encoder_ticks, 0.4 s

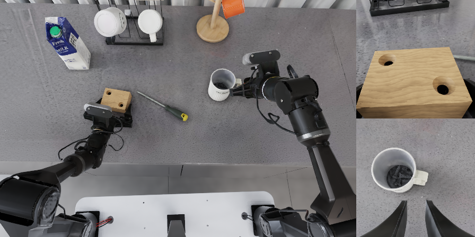R joints 12 87 -81 0 59 1, 372 -221 184, 52 10 -85, 19 -98 0, 20. L joints -15 98 -26 -2 -44 1, 383 203 21, 90 -20 -40, -22 -98 -1, 99. Camera 66 1 789, 33 -2 -94, -3 -100 1
2180,3035,1123,2048,2722,2058,20,1882,3165,1752,2021,1543,2063,99

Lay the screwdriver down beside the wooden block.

2180,3035,1123,2048,2722,2058,20,1853,3023,1621,1959,1892,2257,100
